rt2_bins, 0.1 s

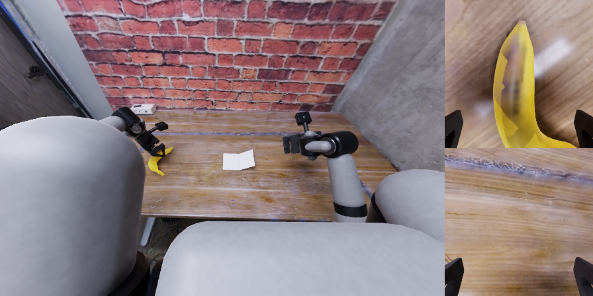R 501 -246 143, 75 -12 -66, 2 -98 20, 89. L 533 375 51, 19 -17 -97, -64 -77 1, 89. Base. Camera 66 58 550, 70 1 -72, 1 -100 0

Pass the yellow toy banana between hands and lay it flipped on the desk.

0 128 128 128 128 128 128 3 129 127 125 128 128 129 0 128 128 128
